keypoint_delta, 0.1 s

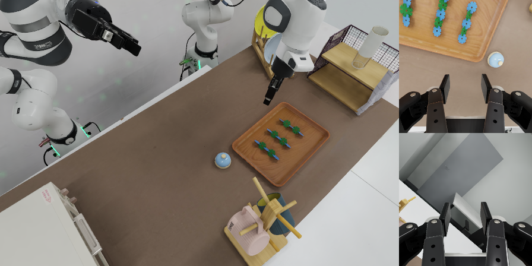R -143 327 422, 69 -6 -72, -53 -72 -45, 41. L 247 719 627, -19 96 -18, -45 -25 -86, 49. Camera 957, 0 83 55, 100 1 0

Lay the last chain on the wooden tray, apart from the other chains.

R500500500503503502498496498 L501501497502502505498499497
